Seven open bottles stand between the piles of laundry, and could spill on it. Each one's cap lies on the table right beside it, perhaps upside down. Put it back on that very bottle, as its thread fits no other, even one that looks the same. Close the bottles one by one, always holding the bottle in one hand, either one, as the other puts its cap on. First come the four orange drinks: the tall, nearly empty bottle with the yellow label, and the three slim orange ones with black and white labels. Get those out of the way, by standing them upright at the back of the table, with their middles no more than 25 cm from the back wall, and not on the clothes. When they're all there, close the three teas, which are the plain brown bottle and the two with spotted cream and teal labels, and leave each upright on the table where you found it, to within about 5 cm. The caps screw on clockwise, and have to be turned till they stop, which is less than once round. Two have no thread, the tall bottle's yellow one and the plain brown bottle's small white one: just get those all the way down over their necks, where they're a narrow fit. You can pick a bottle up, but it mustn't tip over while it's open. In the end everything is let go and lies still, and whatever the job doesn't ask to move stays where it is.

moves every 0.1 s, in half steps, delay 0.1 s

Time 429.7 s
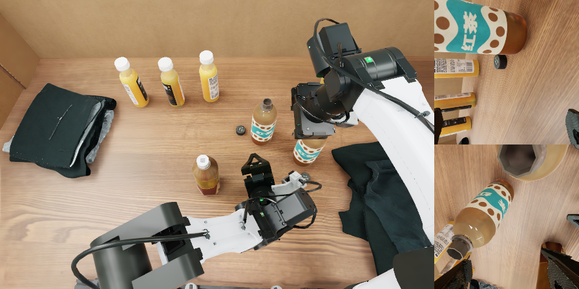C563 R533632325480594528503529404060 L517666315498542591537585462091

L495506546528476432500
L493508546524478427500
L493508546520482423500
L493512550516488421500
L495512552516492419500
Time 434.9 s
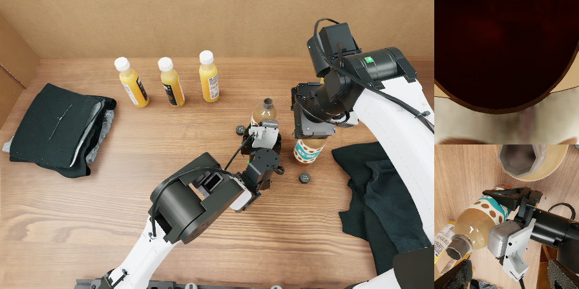C563 R533632325480594528502529404060 L519668347512512599599508487055

L462424428513476487490
L466426422513468485490
L481428415513468485490
L493430412513470483490
L504432432513476481490
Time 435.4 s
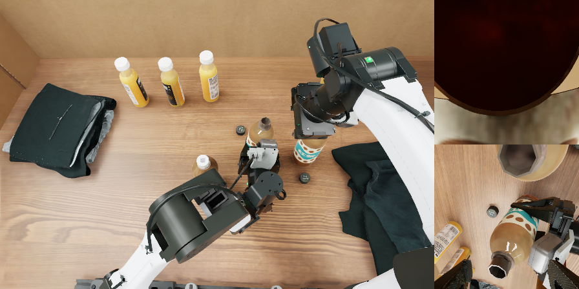C563 R533632325480594528502529404060 L517668331502510599599512497055

L511434451513482479490
L503452476511484479490
L496470492511486479490
L492482500511486479490
L494498500507488484490
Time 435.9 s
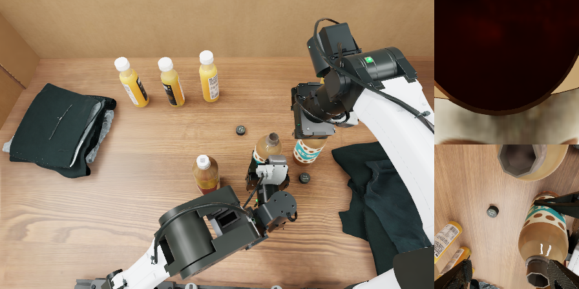C563 R533632325480594528502529404060 L520667325499507600600508500055

R499502520500492496500 L496506500505490488490
R498504540497484490500 L496510500505494490490
R484516577493480490500 L496510498504496494490
R471534602487478491500 L498508496
R456568607482486499500 L500508496
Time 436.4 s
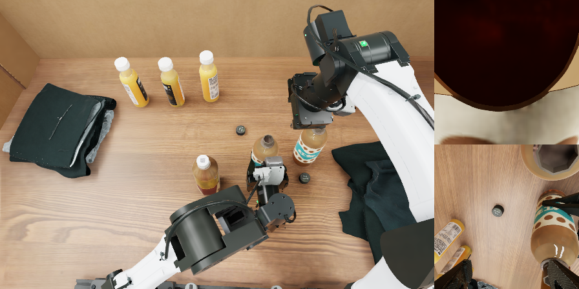C563 R531632334481595524509526404060 L519668325495503600600502505055

R444588603482494505500 L500508496
R432608580478502509500 L500508496
R423620560477510513500 L500508496
R416630531473510512500 L498508498
R413636513472506510500 L498508498
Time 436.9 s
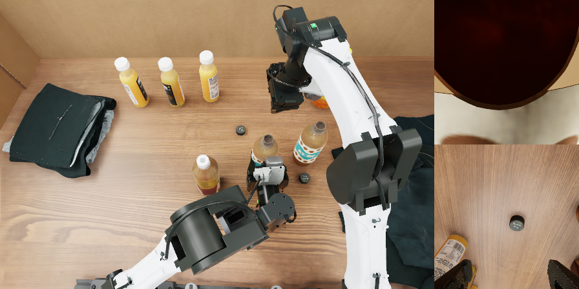C563 R522653352478597512506513401060 L519668325495503600600502505055

R418630500476500505500 L498508498
R426622494478496503500 L498508498
R441594491484496501500 L496508498
R451574491488496501500 L496508500
R466546496494498500500 L496508498
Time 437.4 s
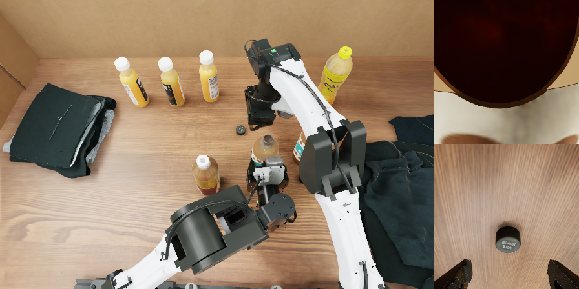C563 R512673350478598498507500400060 L519668325495503600600501505055

R474528499 L498506498
R480522501 L498506498
R480520499 L498506498
R480520499 L496506498
R482520499 L496506500
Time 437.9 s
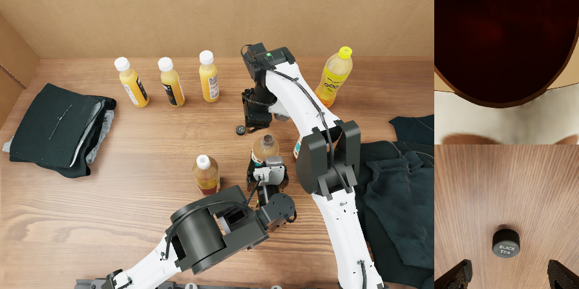C563 R510675351478598498507500400060 L519668325495503600600501505055

R484520497 L498506498
R490516497 L498506498
R496506500 L498506498
R498500502 L498506498
L498506498
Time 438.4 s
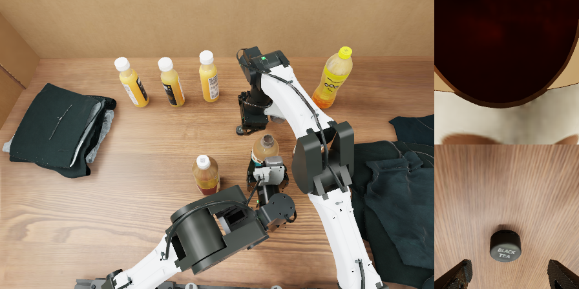C563 R508677350478597497508499400060 L519668325495503600600501505055

L498506500
L496506500
R492510500 L498506500
R484520503 L498506498
R480534501 L498506498
R480542499 L498506498
